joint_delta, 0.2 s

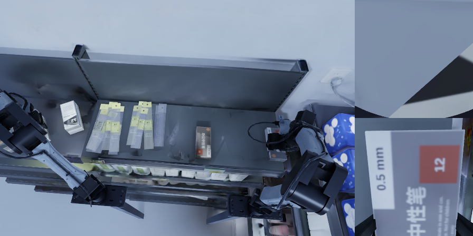R joints -25 85 48 -43 -6 -24, 254 -408 51, 21 2 -98, 0 -100 -2, 65. L joints 54 126 98 -64 1 20, 248 642 34, 0 -3 -100, 55 -83 2, 63. Camera -114 1 930, 47 2 -88, 7 -100 1

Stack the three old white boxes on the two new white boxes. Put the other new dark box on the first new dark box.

R498485517485498493475 L501463523486501501477
